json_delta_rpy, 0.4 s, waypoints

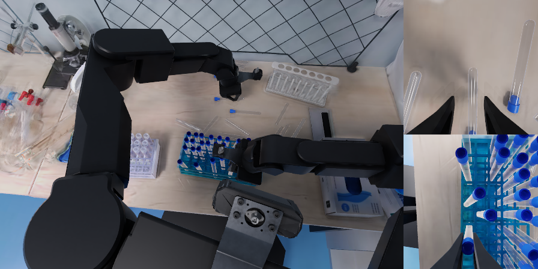R 353 40 111, -5 45 -89, 99 17 3, 11. L 641 110 27, 10 -25 -96, -94 -33 -2, 34. Base. Camera 160 35 722, 39 17 -91, 34 -94 -4

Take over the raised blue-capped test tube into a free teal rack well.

{"right": {"position": {"x": 0.0, "y": 0.2, "z": -8.4}, "rotation": {"roll": -0.1, "pitch": -0.1, "yaw": 0.0}, "grip": 0.00}, "left": {"position": {"x": 1.1, "y": -4.0, "z": -6.7}, "grip": 0.35}}
